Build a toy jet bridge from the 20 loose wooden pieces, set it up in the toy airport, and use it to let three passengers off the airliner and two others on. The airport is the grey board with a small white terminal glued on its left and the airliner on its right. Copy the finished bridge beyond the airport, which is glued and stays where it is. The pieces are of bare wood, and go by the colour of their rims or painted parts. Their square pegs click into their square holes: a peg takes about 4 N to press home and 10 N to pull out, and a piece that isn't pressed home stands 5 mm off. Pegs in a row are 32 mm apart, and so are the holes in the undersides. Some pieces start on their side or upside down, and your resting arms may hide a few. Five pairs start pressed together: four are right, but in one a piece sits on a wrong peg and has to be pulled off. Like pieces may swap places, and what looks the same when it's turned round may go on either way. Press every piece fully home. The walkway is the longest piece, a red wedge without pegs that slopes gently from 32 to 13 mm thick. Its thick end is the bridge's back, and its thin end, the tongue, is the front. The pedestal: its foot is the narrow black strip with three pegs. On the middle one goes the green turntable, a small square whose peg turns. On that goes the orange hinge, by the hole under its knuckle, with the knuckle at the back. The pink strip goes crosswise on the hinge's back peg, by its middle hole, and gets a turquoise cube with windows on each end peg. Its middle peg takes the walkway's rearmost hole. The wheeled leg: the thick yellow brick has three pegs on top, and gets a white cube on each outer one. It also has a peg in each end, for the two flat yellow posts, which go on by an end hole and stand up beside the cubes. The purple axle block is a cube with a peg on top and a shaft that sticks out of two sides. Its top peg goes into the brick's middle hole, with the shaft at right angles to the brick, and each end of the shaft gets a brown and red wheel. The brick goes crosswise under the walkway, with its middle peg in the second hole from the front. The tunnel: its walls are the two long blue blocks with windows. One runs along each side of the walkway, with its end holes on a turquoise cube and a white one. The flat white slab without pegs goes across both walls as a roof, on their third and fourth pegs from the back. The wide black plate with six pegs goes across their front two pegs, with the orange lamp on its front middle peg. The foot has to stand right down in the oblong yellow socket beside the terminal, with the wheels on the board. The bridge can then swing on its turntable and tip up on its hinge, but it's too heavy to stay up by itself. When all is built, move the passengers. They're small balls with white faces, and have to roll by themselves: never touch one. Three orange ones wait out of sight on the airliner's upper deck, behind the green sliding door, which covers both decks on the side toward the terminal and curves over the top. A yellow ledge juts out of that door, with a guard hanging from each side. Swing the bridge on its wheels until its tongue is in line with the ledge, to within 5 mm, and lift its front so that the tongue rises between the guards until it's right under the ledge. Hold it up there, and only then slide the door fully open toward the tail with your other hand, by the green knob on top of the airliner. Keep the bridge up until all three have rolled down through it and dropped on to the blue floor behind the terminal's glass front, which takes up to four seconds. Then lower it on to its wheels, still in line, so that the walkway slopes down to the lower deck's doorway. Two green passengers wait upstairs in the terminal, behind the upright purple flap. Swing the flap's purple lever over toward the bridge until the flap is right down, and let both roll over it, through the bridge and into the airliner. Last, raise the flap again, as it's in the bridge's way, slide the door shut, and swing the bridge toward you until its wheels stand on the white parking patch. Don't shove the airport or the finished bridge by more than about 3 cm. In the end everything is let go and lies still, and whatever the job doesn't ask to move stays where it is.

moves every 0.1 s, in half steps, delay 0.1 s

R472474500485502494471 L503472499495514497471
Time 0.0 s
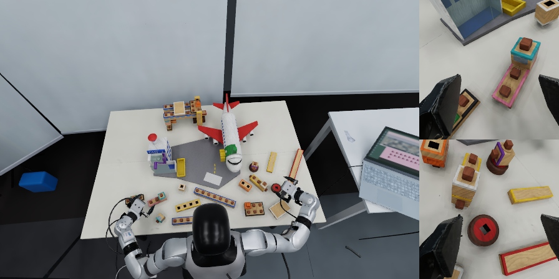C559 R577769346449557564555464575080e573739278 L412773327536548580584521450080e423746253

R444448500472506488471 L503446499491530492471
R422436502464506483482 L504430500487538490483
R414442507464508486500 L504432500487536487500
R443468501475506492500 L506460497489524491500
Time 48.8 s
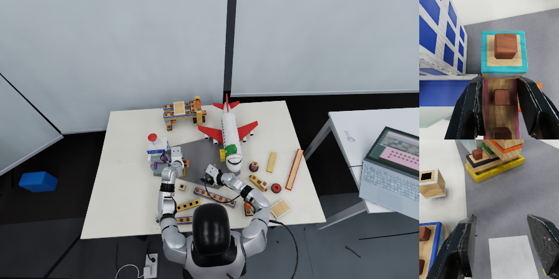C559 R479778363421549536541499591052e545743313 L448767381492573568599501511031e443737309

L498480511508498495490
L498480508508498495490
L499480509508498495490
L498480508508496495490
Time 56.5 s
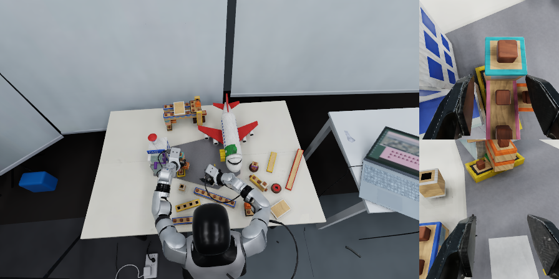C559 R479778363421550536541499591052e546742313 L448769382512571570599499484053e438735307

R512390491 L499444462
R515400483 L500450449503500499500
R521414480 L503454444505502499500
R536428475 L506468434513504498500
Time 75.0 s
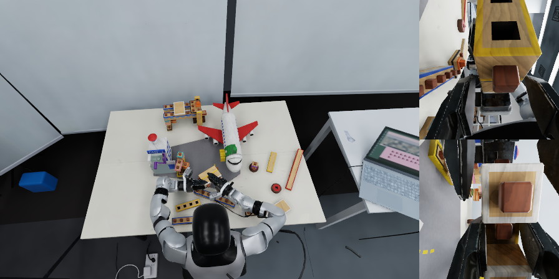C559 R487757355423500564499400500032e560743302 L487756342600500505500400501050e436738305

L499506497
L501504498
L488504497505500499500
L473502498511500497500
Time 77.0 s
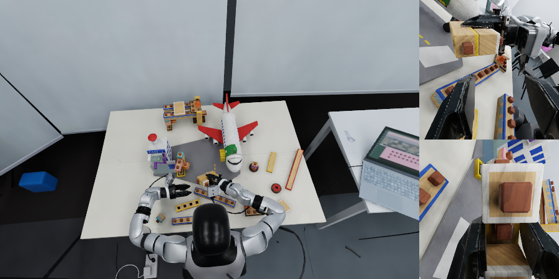C559 R484765353423541548494420560032e559739306 L466756335597515518523438425051e419736283

R481508473453490505490 L487470490547500519500
R482506471453490505490 L488468488547502519500
R481504470453490505490e483508509 L494466487546504520500
R480504467453488505490e482510508 L496464486546504520500
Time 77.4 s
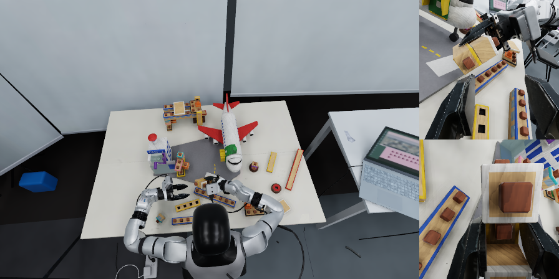C559 R482766348420551531492439579032e558739308 L464753332596520522528461412051e416733277

R482498468455488506490 L500464484546506520500
R484498465456488504490 L501462482546506520500
R480492463455486506490 L510478487538506518500
R480488460454484507490 L516494493533504515500
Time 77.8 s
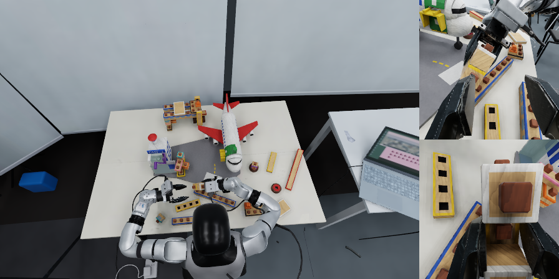C559 R479767342417555512487461591032e555740310 L464748329594525524528486405051e414729273

R481488461458484508490 L513500501521502508500
R484486465464486506490 L504502500511500504500
R486488469471488506490
R489490479481492505490
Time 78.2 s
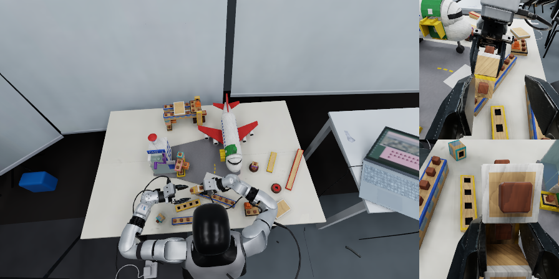C559 R476765337416553493480483597032e552739312 L466748328593526525527497404051e414729271

R490492482484492504490
R490490482485492505490
R488490481483492506490
R489490479481492505490
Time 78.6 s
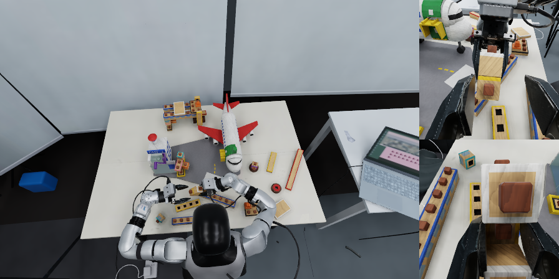C559 R475764334415551485478491597032e551740312 L466748328593526526527498404051e414729271

R489490479481492505490
R492490486485494505490
R493492491492496505490
R494492494
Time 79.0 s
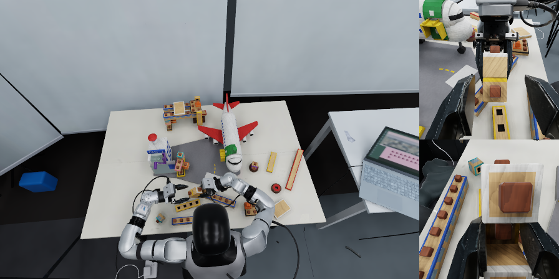C559 R474764332415548478475499597032e550740313 L466748328593526526527499404051e414729271

R494492494
R494494494
R494494494
R496494495
R498496496
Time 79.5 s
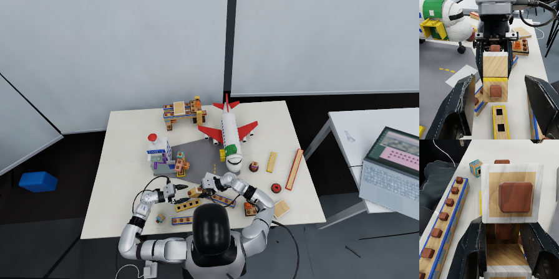C559 R474763332415547478474500597032e550740313 L466748328593526526527499404051e414729271

hold
hold
hold
L510512503
L518524508
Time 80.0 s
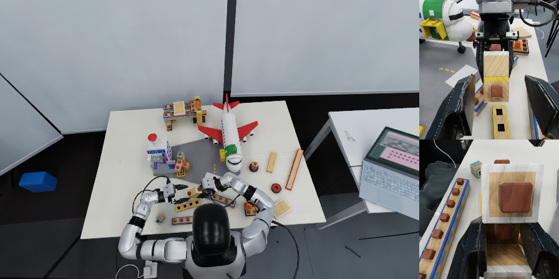C559 R474763331415547477474500597032e549740313 L466748329593527526527499404051e414730271

L523528509
L518530506
L513526505
L511524504
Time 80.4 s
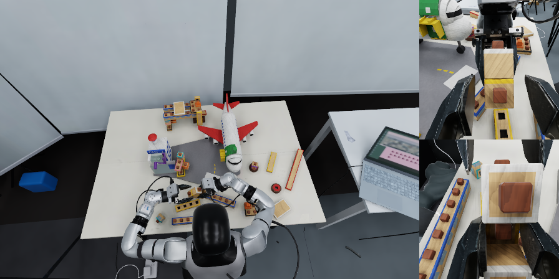C559 R474763331415547477474500597032e549740313 L469752330593526526527500404051e415733273

L511520504500500500500
L510518503
L511514504
L511514504
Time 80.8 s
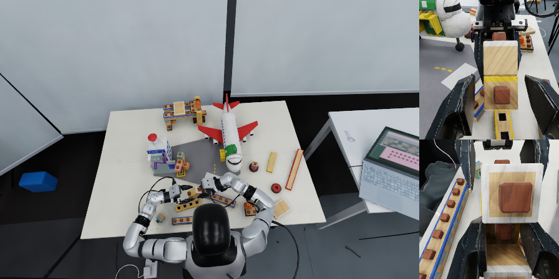C559 R474763331415547477474500597032e549740313 L471755330593527526527500404051e416735274

L510512503
L506508501
L504502500
hold
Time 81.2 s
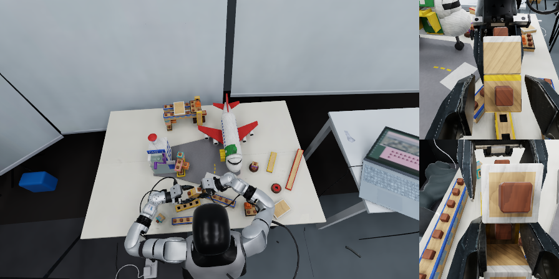C559 R474763331415547477474500597032e549740313 L472757331593527526527500404051e417737274

hold
L503500499499502497467
L503500499499502497467
L500502500498500499479
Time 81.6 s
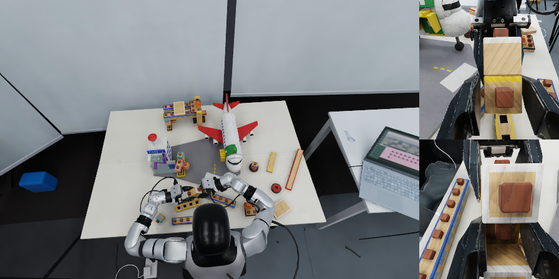C559 R474763331415547477474500597032e549740313 L472756331593526526527500404035e417737274

L500500500500500500488
L500500500500500500488
L500500500500500500488
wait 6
R500500500500500500521
R500500500500500500521
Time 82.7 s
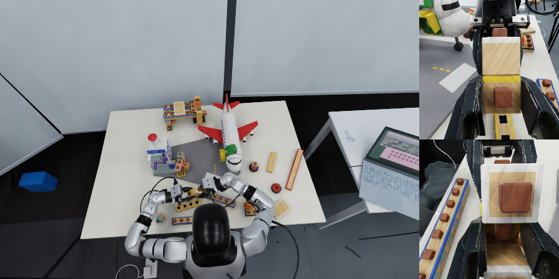C559 R474763331415547477474500597033e549740313 L472757331593526526527500404031e417737274

R499502502500500500516
R501502503
R501504503
R502504504
